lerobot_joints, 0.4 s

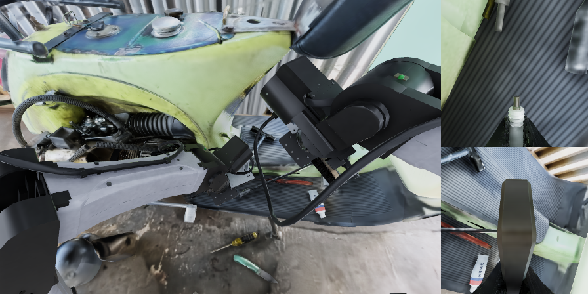R joints 40 92 92 -70 39 0, 331 -173 252, 60 -33 -73, 32 -74 59, 11. L joints -47 113 77 -37 -9 19, 312 16 37, 31 -11 -95, -87 -44 -23, 11. Camera 70 16 553, 61 1 -79, 1 -100 0
{"right_j1.pos": 39.6, "right_j2.pos": 91.6, "right_j3.pos": 92.1, "right_j4.pos": -70.3, "right_j5.pos": 39.4, "right_j6.pos": 0.4, "right_grip.pos": 12, "left_j1.pos": -46.6, "left_j2.pos": 113.2, "left_j3.pos": 77.1, "left_j4.pos": -36.8, "left_j5.pos": -8.7, "left_j6.pos": 18.6, "left_grip.pos": 12}

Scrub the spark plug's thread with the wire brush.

{"right_j1.pos": 39.4, "right_j2.pos": 91.6, "right_j3.pos": 91.7, "right_j4.pos": -71.2, "right_j5.pos": 40.4, "right_j6.pos": 0.2, "right_grip.pos": 0, "left_j1.pos": -45.7, "left_j2.pos": 115.6, "left_j3.pos": 76.7, "left_j4.pos": -35.9, "left_j5.pos": -8.4, "left_j6.pos": 18.2, "left_grip.pos": 0}
